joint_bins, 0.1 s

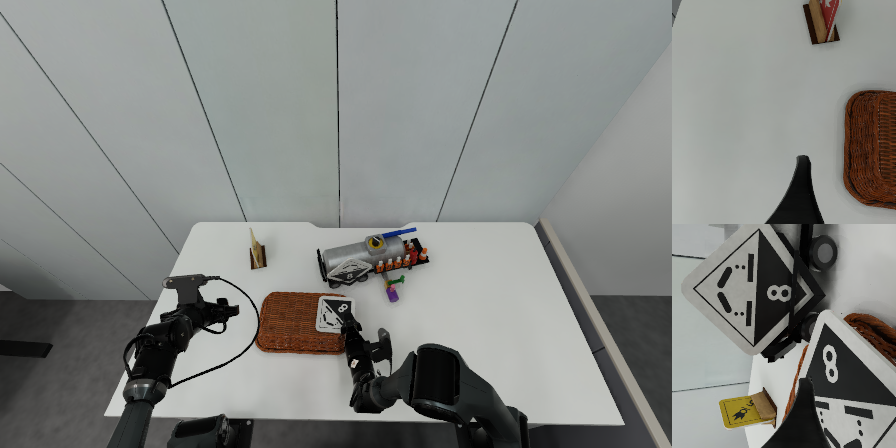R joints 75 126 -46 74 -60 63, 272 1 93, 91 14 -39, -36 -19 -91, 60. L joints 9 54 -36 -5 35 4, 258 342 252, 61 7 -79, 11 -99 0, 59. Camera -60 24 955, 63 2 -77, 1 -100 -2

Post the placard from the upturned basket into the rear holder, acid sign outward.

128 124 128 130 129 123 152 128 128 128 128 128 128 153
